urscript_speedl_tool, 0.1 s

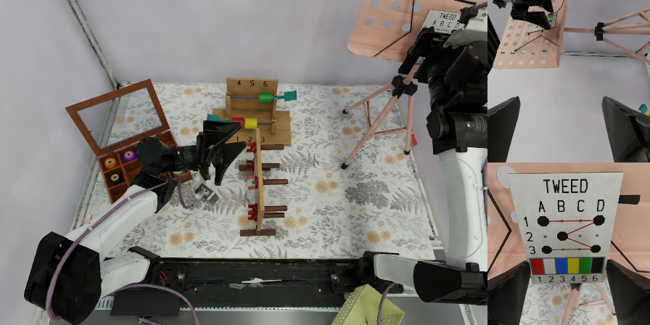R 406 423 517, 25 2 97, 97 -2 -25, 75. L -8 555 378, 99 -14 3, 13 99 8, 86. Camera 896, 1 87 50, 100 -1 0

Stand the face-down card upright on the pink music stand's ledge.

speedl(in_tool([0.000, 0.000, 0.000, 0.00, 0.00, 0.00]), a=5) # right
rq_move(80) # right
speedl(in_tool([0.000, 0.000, 0.000, 0.00, 0.00, 0.00]), a=5) # left
rq_move(0) # left
